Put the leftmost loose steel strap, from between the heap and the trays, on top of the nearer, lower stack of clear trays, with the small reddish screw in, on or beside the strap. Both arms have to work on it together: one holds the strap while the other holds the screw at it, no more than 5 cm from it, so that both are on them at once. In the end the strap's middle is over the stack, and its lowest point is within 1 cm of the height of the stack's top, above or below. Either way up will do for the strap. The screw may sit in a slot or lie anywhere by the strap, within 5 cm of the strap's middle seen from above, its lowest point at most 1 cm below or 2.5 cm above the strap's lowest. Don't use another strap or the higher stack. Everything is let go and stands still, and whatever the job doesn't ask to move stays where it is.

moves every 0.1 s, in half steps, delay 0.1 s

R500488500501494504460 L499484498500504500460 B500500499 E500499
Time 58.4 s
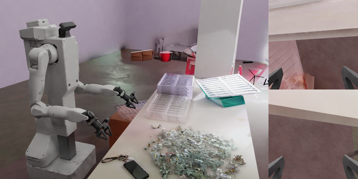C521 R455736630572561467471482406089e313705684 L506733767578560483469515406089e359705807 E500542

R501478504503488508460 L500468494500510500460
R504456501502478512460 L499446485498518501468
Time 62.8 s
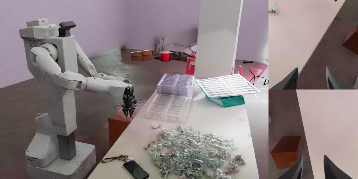C521 R490708657501600499589499455032e390629623 L491708698514569429402499480043e410686815 E500542

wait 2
B505498500
B510497500
B514495500
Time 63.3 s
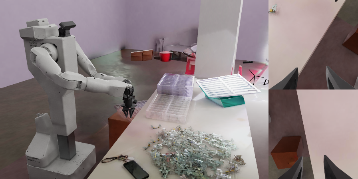C521 R490708657501600499589499455032e390629623 L491708698514569429402499480043e411686815 E500542

B517493500
B518492500
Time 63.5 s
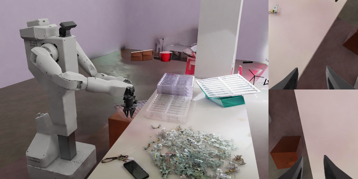C521 R491708656501600499589499455032e391629622 L493708697514569429402499480043e412686814 E500542

B519492500
B519492500
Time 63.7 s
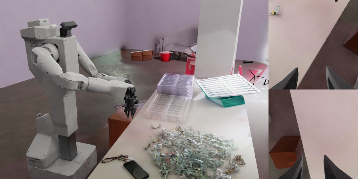C521 R493708655501600499589499455032e393629620 L495708696514569429402499480043e414686813 E500542

B519492500
B519492500
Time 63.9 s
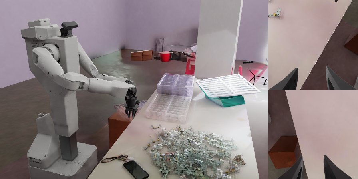C521 R495708653501600499589499455032e395629619 L497708694514569429402499480043e416686811 E500542

B518492500
B518492500
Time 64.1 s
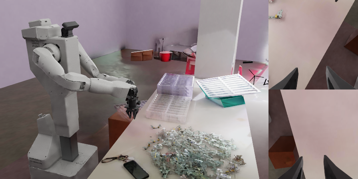C521 R497708651501600499589499455032e397629617 L499708693514569429402499480043e418686810 E500542

B518493500
B519493500
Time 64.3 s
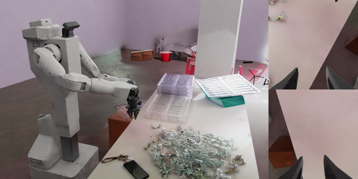C521 R499708650501600499589499455032e399629615 L501708691514569429402499480043e420686808 E500542

B519493500
B519492500
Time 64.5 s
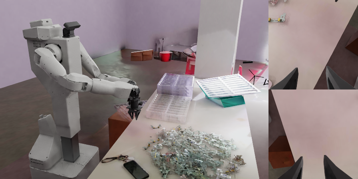C521 R501708649501600499589499455032e401629614 L502708690514569429402499480043e421686807 E500542

B519492500
B519492500
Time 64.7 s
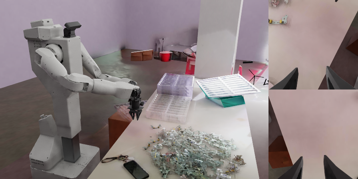C521 R503708647501600499589499455032e403629612 L505708688514569429402499480043e424686805 E500542

B519492500
B518492500
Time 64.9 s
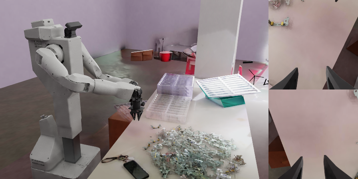C521 R505708645501600499589499455032e405629611 L506708686514569429402499480043e425686803 E500542

B518492500
B518492500
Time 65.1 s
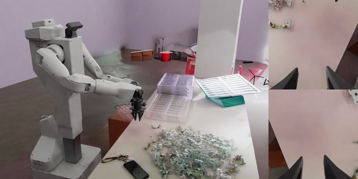C521 R507708644501600499589499455032e407629609 L508708685514569429402499480043e427686802 E500542

B519492500
B519492500
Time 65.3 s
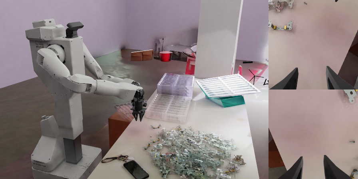C521 R508708642501600499589499455032e408629608 L510708683514569429402499480043e429686800 E500542

B519492500
B519492500
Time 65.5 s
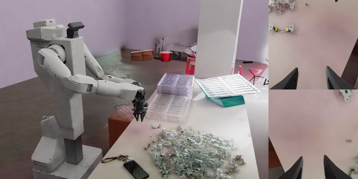C521 R510708641501600499589499455032e410629606 L512708682514569429402499480043e431686799 E500542

B519492500
B519492500
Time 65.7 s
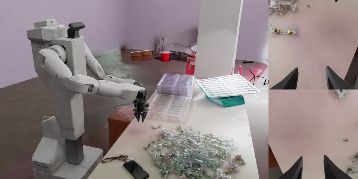C521 R512708639501600499589499455032e412629604 L514708680514569429402499480043e433686797 E500542

B518493500
B518493500
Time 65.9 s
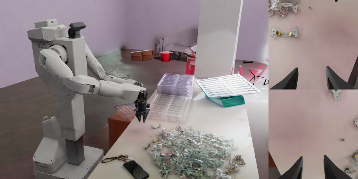C521 R514708637501600499589499455032e414629603 L516708678514569429402499480043e435686796 E500542

B518493499
B519492500
